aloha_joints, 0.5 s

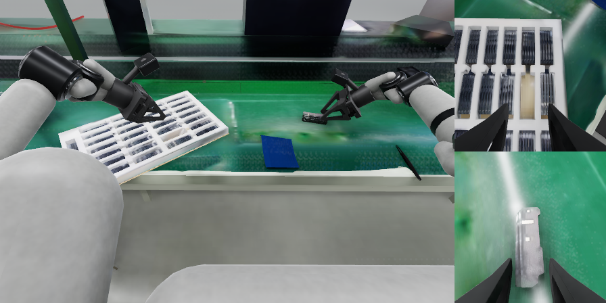R joints -46 27 -13 -45 -4 -3 -83, 650 -254 30, 18 68 -72, 97 -26 -1, 34. L joints -9 60 11 -130 26 57 -60, 535 234 116, 39 -55 -74, -81 -58 0, 37. Torso joints 480. Base. Camera 64 59 457, 70 0 -72, 0 -100 1
[-0.158, 1.054, 0.198, -2.262, 0.452, 0.994, -1.054, 0.42, -0.795, 0.469, -0.219, -0.786, -0.071, -0.044, -1.452, 0.38, 0.480, 0.000, 0.000, 0.000]

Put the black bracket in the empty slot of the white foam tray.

[-0.158, 1.054, 0.198, -2.262, 0.452, 0.994, -1.054, 0.42, -0.803, 0.468, -0.226, -0.785, -0.060, -0.045, -1.452, 0.40, 0.480, 0.000, 0.000, 0.000]
